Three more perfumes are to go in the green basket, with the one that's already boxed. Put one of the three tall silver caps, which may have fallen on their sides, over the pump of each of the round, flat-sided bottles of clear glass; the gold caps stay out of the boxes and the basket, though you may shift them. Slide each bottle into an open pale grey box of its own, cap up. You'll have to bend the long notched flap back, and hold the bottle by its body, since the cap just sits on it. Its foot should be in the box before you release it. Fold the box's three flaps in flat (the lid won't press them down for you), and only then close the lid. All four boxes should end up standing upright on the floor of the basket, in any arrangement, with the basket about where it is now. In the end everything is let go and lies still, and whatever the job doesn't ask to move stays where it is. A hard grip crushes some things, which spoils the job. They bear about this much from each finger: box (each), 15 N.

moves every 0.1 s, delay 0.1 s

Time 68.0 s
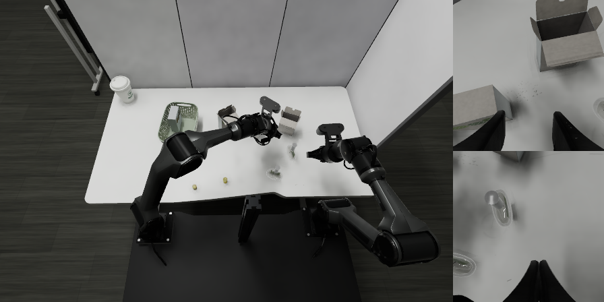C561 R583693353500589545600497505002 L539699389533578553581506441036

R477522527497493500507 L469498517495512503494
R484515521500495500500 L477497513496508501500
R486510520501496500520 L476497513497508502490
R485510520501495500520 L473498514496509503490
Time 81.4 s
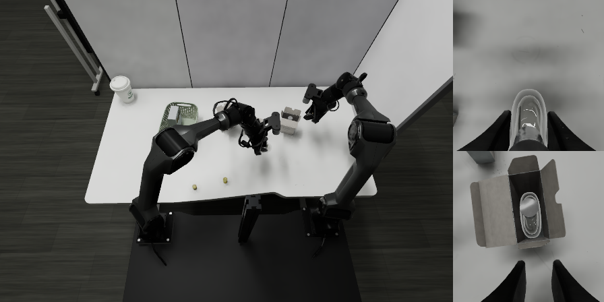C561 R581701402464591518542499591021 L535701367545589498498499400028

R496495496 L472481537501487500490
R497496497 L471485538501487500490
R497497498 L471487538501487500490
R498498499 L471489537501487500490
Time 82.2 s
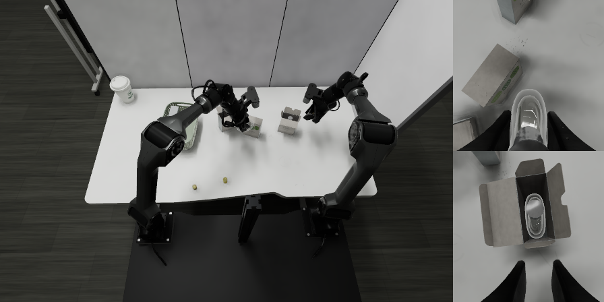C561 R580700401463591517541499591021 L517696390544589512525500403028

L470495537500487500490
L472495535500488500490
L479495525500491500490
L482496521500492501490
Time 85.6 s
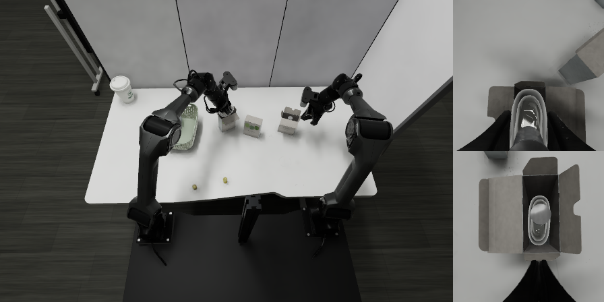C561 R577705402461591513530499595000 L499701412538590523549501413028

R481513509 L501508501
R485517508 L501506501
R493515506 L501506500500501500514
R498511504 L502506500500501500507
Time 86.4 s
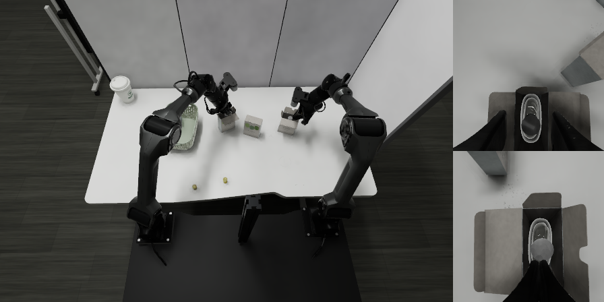C561 R570707404461591513530499595000 L499702413539589524549502413036

R501499501 L500503499
R501491500
R491484503 L498493498
R481478506 L497486497
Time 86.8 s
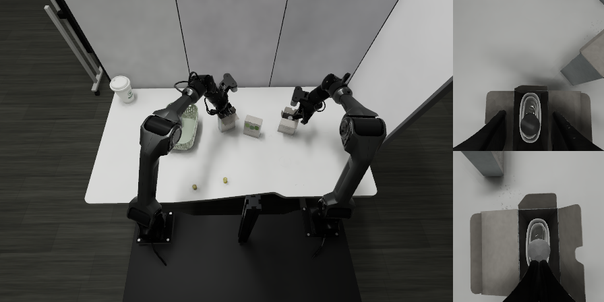C561 R570707405461591514532499595000 L499703413539589523549501413036

R468481508 L488486492500500500493
R462486510499499501500 L479486488500500500493
R470494507 L479489490
R473498506 L474492488501500499490
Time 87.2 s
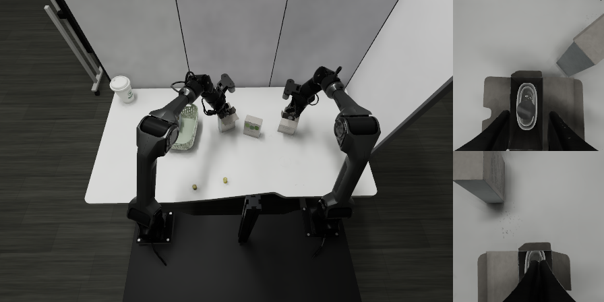C561 R560701409461591515532498595000 L496702410538590521549500413030

R474499506 L469494485502500499490
R475499507 L467494484502500499494
R482510504 L478493491
R490521502 L490493497
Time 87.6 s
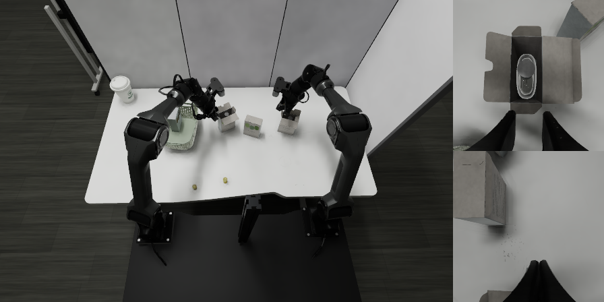C561 R551702412460591515532499595000 L486701405539590521549499413021

R497518501 L498493501
R499511501 L500493501
R508500499 L500493501
R516494497 L500493501
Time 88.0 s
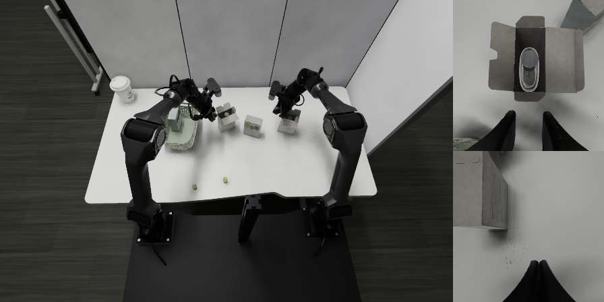C561 R550707411461591512532501595000 L484701404539590521549500413021

R520492494 L501495500
R522488493 L501497500
R521488493
R519491493
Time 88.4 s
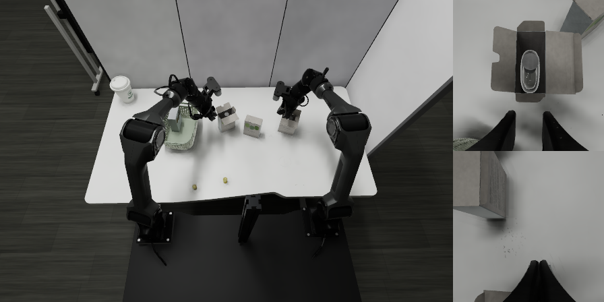C561 R555706410461591513532500595000 L484700404539589523549501413021

R513498495
R507504496
R503508498
R502510499
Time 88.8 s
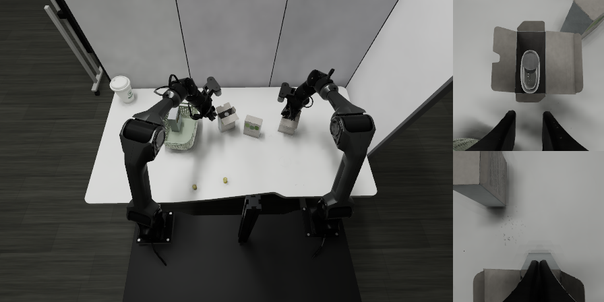C561 R558707409461591512531500595000 L484700404539589523549501413021

R502507500
R503506499
R504506499
R504506499
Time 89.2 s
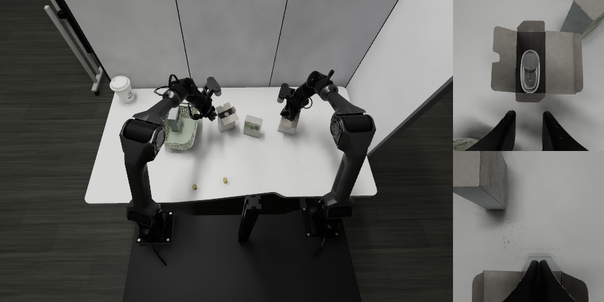C561 R558708409460591513531500595000 L484700404539589523549501413021

R504498498
R504491498
R504481498
R504471499
R506470504
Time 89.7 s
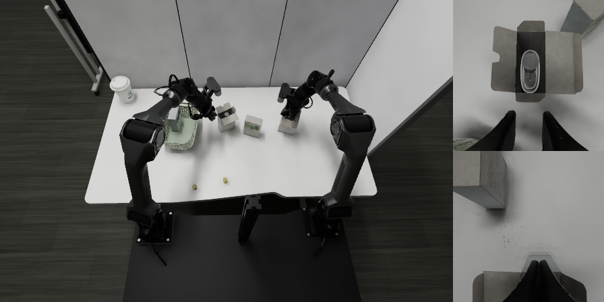C561 R558706409460591513531500595000 L484700404539589523549501413021

R508472507
R512480512502501499500
R514488513
R513495513501501499500
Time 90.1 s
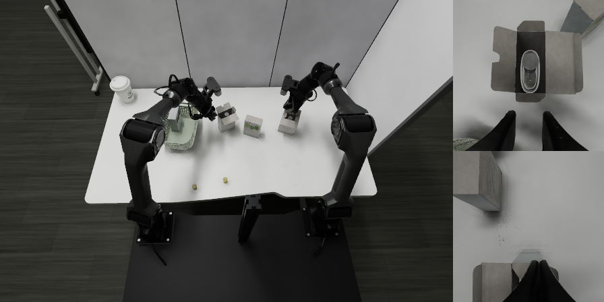C561 R560699412461591515531497595000 L484700404539589523549501413021

R511497511
R509497509500501499500
R508496507
R508496506501501500500
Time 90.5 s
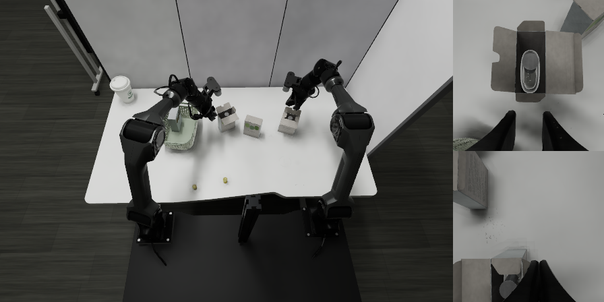C561 R563699417461591517533496594000 L484700404539589523549501413021

R508496506
R508496507
R506495506
R503495502
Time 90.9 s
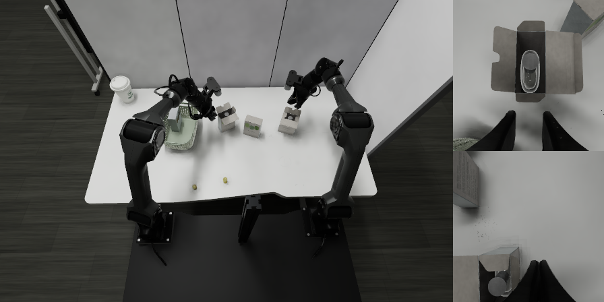C561 R565700419462591518534495594000 L484700404539589523549501413021

R502495499
R501495499
R501495499
R501495499
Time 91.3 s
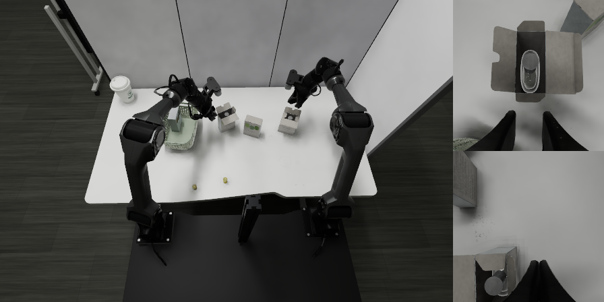C561 R565700420462591518534495594000 L484700404539589523549501413021

R501496499
R501498499
hold
hold
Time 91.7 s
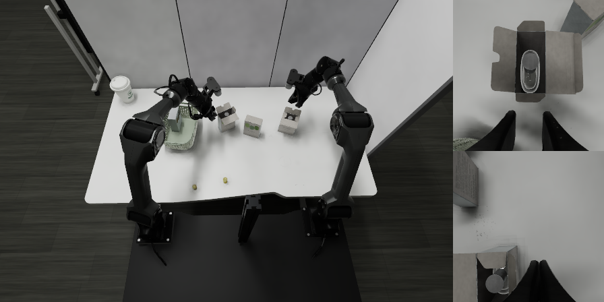C561 R565699419462591518534496594000 L484700404539589523549501413021

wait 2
R501506499499499500500 L499506500500500500479
R502514499497498499500 L499512499500500500479
R501519498497498500500 L501520499500500500491
R499523497496498500500 L503526500
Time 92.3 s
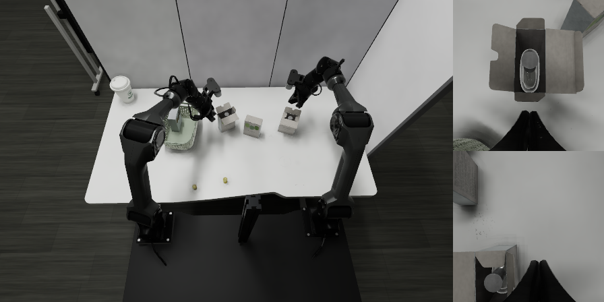C561 R566700419462591517533496594000 L484701404539589523549501413000

R496516489497499500500 L510520505
R493508483 L516513508
R490502480 L523506510
R489494481 L526501512
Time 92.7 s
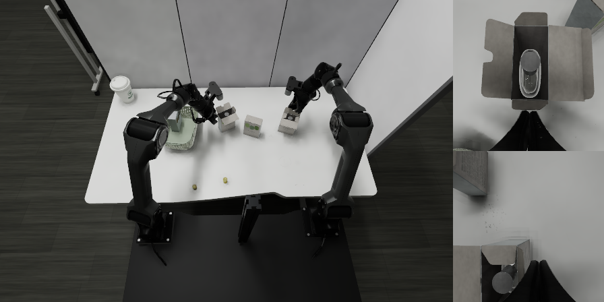C561 R566705415462592511532502595000 L487706406540589524549501413000

R490500483 L522507509
R491506487 L516513506
R492511493503500500500 L509514502
R494515497503500500500 L504510500
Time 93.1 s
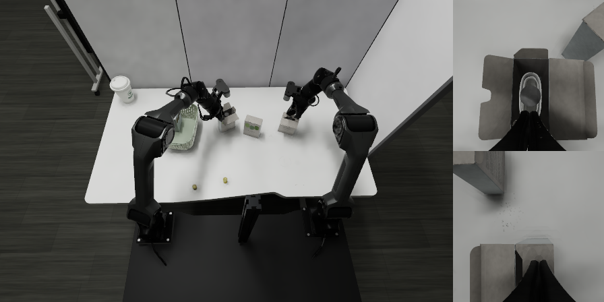C561 R564706408462592510532503595000 L493707409540588524549501413000

R495509500504500500500 L502500499
R496507501 L502493499
R496507500 L510486503
R496507500 L518482506498502501500
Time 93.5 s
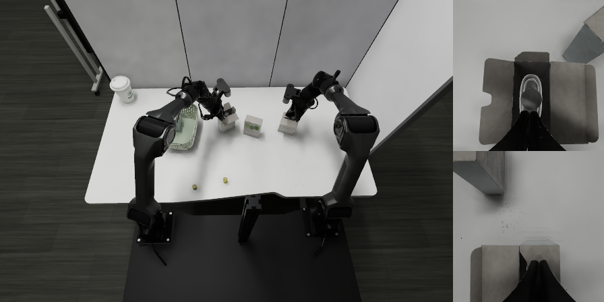C561 R563707408462591513531500595000 L494706410540588524550501413000

R498495499 L528485511
R500483497501500501500 L533493513
R509478488501500504500 L534501513
R519474480503500507500 L533506513
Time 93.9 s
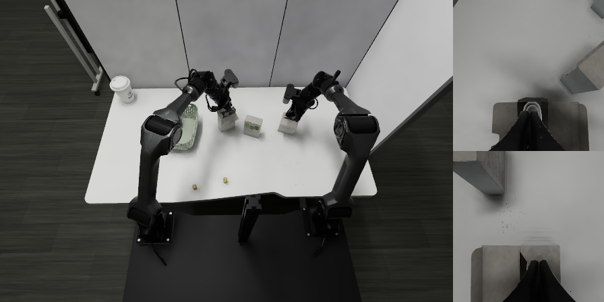C561 R563706407461591513531500595000 L503699415541588524549502413000

R520478480503500507500 L524507509
R524488477503500507500 L514511504498500502500
R526496474503500508500 L505514500
R523498476503499507500 L502514500
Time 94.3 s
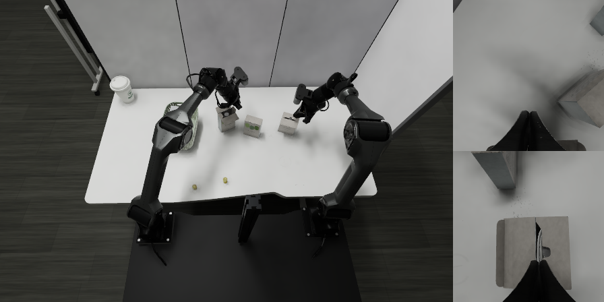C561 R570701401454588515532500595000 L510701419541588523548500412000

R523506478504499508500 L497513498
R522512478504499508500 L492512497
R519513480504499507500 L490509496
R512507489503500504500 L488504496
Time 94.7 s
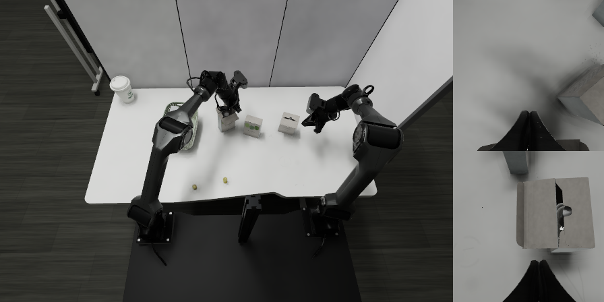C561 R578705392446583516531501595000 L509705417539589521549499413000

R505500497503501502500 L485502495
R502497501 L487510496
R501496502 L490517498
R502497502 L495514500
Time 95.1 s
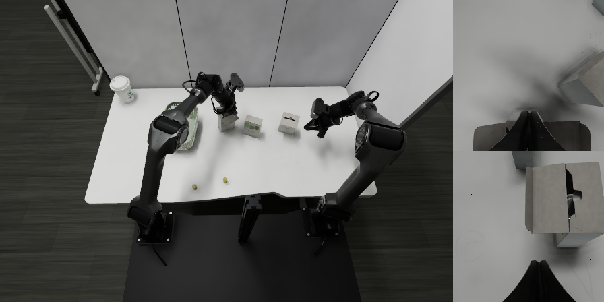C561 R580706390444581517531501595000 L506706415540589522548500412000

R502497502 L497508501
R502498501 L497507500
L497507500
L497499499
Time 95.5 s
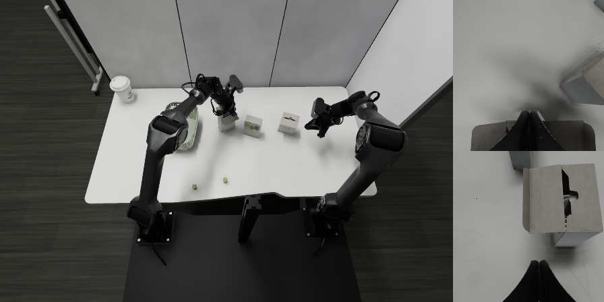C561 R580706391444581519532500595000 L506707415540589523548501412000

L497490499
L497479500
L496470501
L490473509
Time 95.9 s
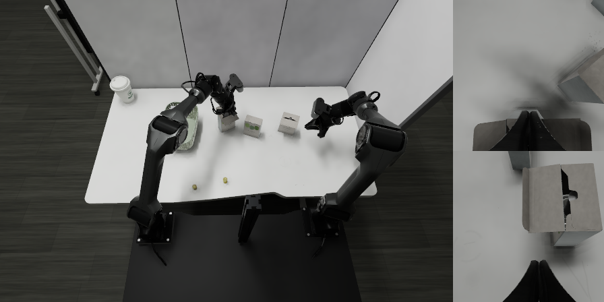C561 R580705391444581519532500595000 L506705415540589522548500412000

L484480515
L480489520500498501500
L480499519500498501500
L483504516
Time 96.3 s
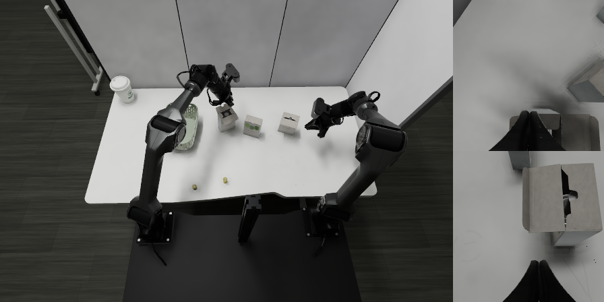C561 R580705391444581519532500595000 L501697421541588524549501413000

L486504513
L489502510500500501500
L492502508
L494501507
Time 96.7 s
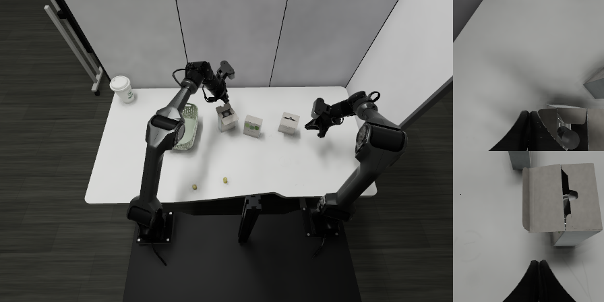C561 R580705391444581519532500595000 L497698425540588525551502414000

L494501506
L493502506499500500500
L493502506
L495502504
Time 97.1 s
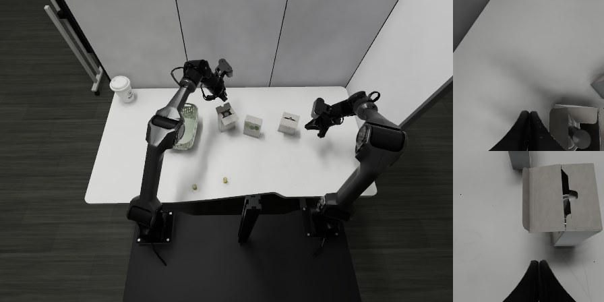C561 R580705391444581519532500595000 L495698428540588526551502414000

L498502501
hold
hold
hold
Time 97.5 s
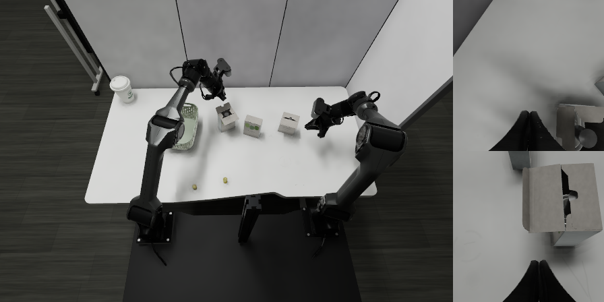C561 R580705391444581519532500595000 L494698429540588526551502414000

hold
hold
hold
hold
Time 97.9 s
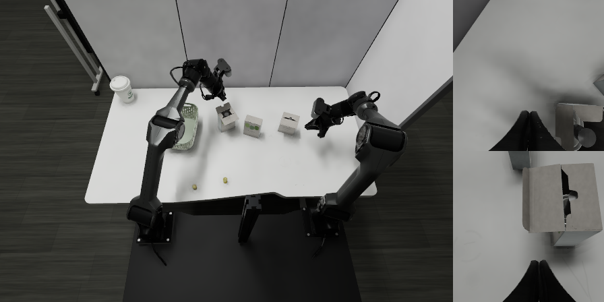C561 R580705391444581519532500595000 L494698428540588525551501414000

hold
L499511501500501501500
L499524501498502502500
L499537501
L499546502
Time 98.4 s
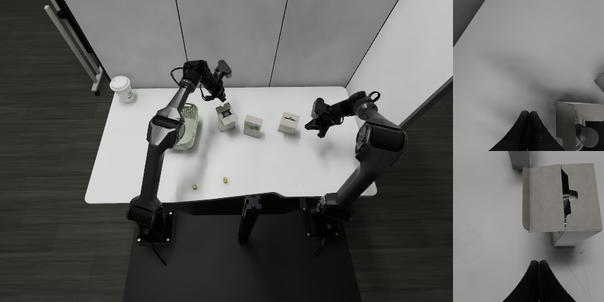C561 R580705391444581519532500595000 L494702428540589523549501413000

L499543503
L500527504
L500512503
L503498498
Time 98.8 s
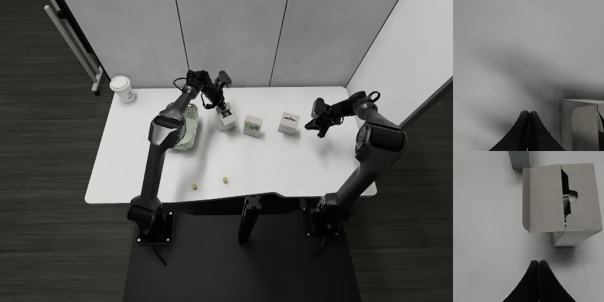C561 R580705391444581519532500595000 L494714428539590521548500413000

L507491492
L508486489
L510482488
L511482487
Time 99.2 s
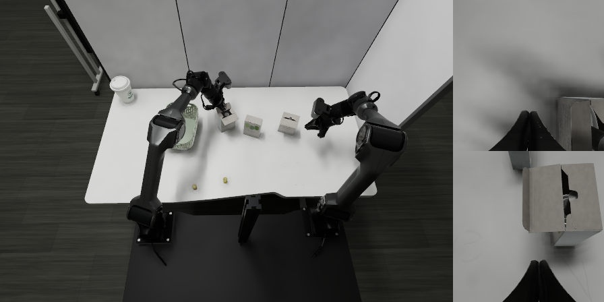C561 R580705391444581519532500595000 L494713426539590521549499413000

L511483486
L510483487
L509483487
L510484485
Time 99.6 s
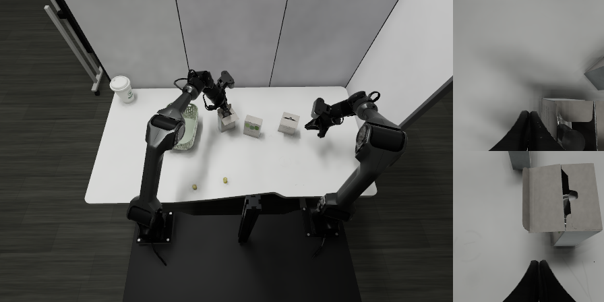C561 R580705391444581519532500595000 L497708421539589521549499413000

L511486483
L511494484
L511501486
L508510490
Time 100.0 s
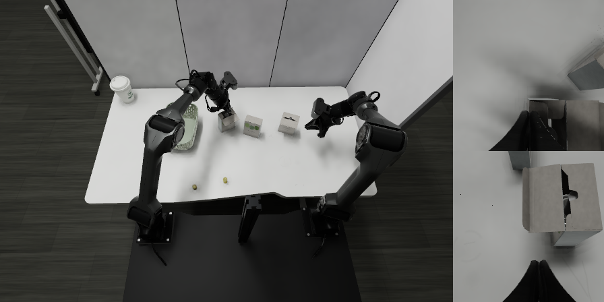C561 R580705391444581519532500595000 L500705416539589521549499413000

L507515492
L504510496
L503507497
L503507496
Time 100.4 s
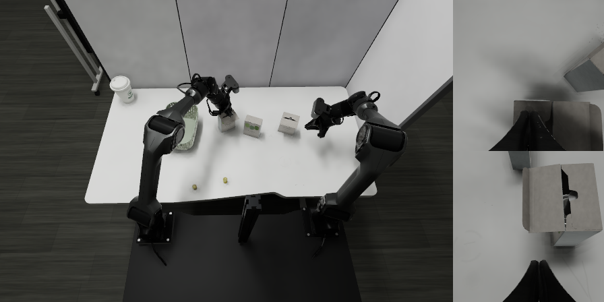C561 R580705391444581519532500595000 L501707415539589523550501413000

L503507496
L507493494499497500500
L510478492499493500500
L519473489499486500500
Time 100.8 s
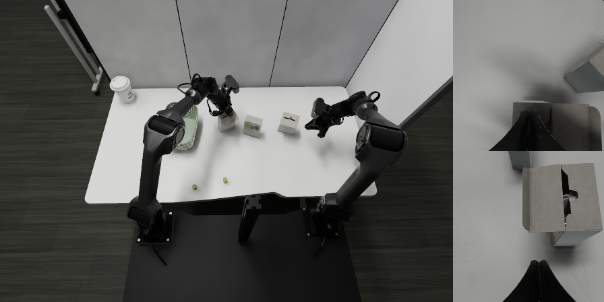C561 R580705391444581519532500595000 L502707414539589523551500414000

L525469488500480499500
L530473488501476499514
L532479488501474499507
L530485490502475499522
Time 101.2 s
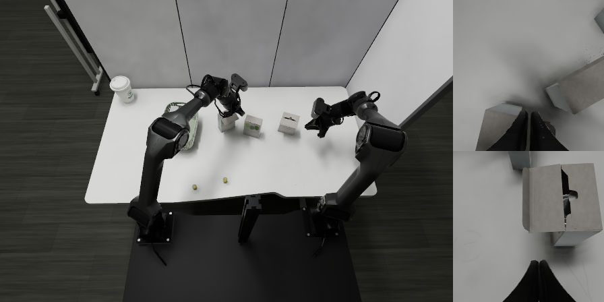C561 R580705391444581519532500595000 L510701410533590528567499426005

L527490492503477499517
L522495494502481499533
L519500496502483499524
L511501498501488499513
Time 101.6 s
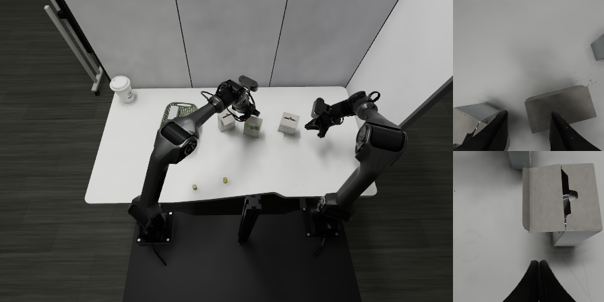C561 R580705391444581519532500595000 L520699406526589537583499444039

L509503498501489500524
L508502498501490500523
L509502498501491500513
L507500498501494500500
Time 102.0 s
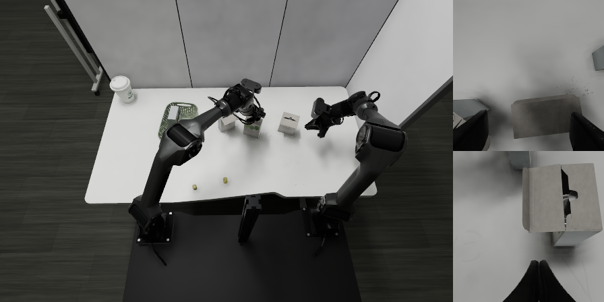C561 R580705391444581519532500595000 L523701405521589539589499454067

L506500499501494500523
L506500500501494500523
L506501499501494501512
L507502498501494501500
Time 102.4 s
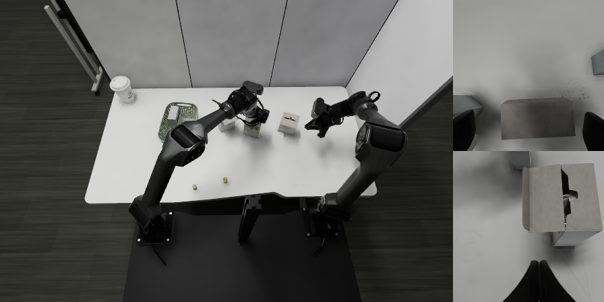C561 R580705391444581519532500595000 L525702404519589540592499460089

L506501498502494501500
L504499500502496500500
L502497501502497500500
L500496502
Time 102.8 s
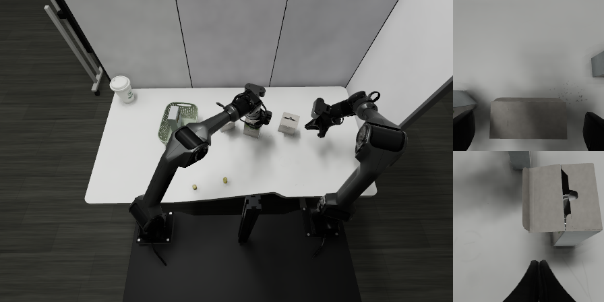C561 R580705391444581519532500595000 L527704403516590541593499464089

L500496502
L500496502
L501497501
L501497500
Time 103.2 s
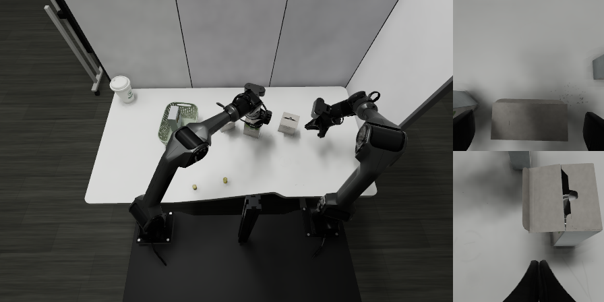C561 R580705391444581519532500595000 L527703404516589543594500465089

hold
hold
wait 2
R500500500500500500507 L499511502500500500495
L498523503500500500495
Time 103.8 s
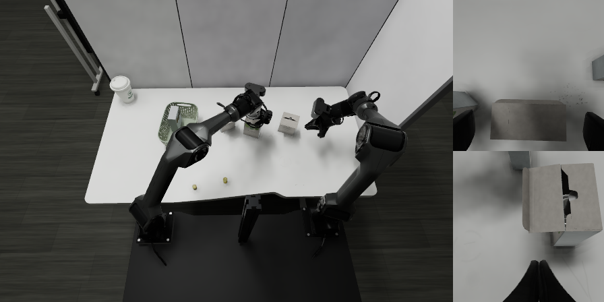C561 R580705391444581519532500595000 L527703404516589543594500466089

R491511503 L499531503500500500495
R483522506 L499536503
R477531509 L499526503
R473537509 L498514503
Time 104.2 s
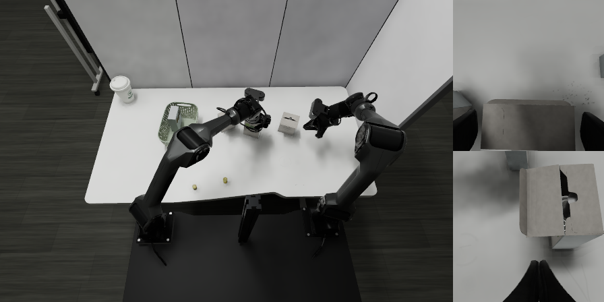C561 R578708392445581521533499594000 L527711403515589543594501465084

R480525506 L498506503500500499495
R487512504 L498503503500500499495
R493494502 L498503502500500500495
R496483501 L498503502500500500495
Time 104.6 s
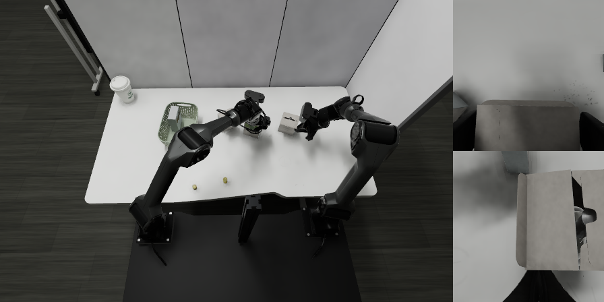C561 R572714393444581520532498595000 L527713404515589543594500465080

R497473505 L499502501500500500495
R495467506 L499502501500500500495
R494469511 L499502501500500500495
R493474515 L500501500500500500495
